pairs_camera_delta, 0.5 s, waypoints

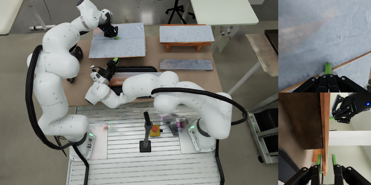R -159 -224 1141, 43 -82 37, -2 -42 -91, 29. L -164 -410 1216, 52 34 79, 86 -24 -46, 0. Camera 1069, -2 -42 -91

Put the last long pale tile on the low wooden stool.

R: position x=-1 y=-20 z=+10 grip=-1 | L: position x=+0 y=-12 z=-19 rotation rx=-0.3 ry=+0.2 rz=+0.1 grip=+40
